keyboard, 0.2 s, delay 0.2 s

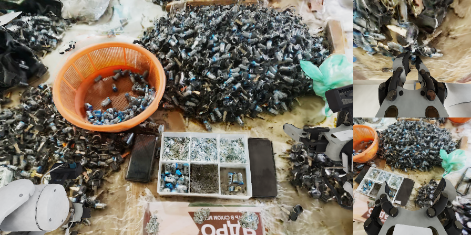R 287 486 218, -24 56 79, 96 2 27, 121. L -254 704 34, 0 100 0, 100 0 5, 12. Camera 717, 0 91 41, 100 0 0

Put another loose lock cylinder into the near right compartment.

L> d1 r21 x12
